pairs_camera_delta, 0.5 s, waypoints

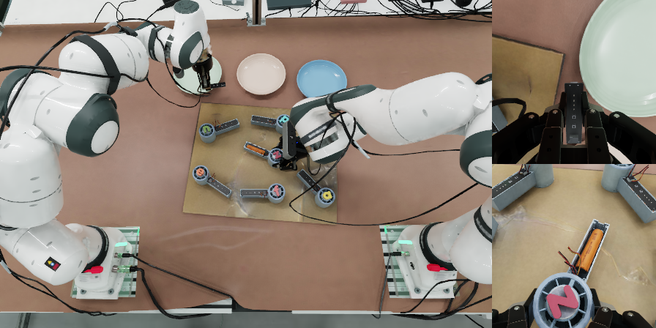R 106 -23 1066, -60 25 76, 2 -94 33, 60. L -147 -300 1124, 3 36 93, -14 -92 36, 20. Camera 1037, -3 -34 -94

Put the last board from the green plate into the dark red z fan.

R: position x=+2 y=+2 z=+6 rotation rx=-0.6 ry=+0.1 rz=+0.1 grip=-40 | L: position x=+99 y=+143 z=-75 rotation rx=+2.3 ry=+7.3 rz=+21.3 grip=-20
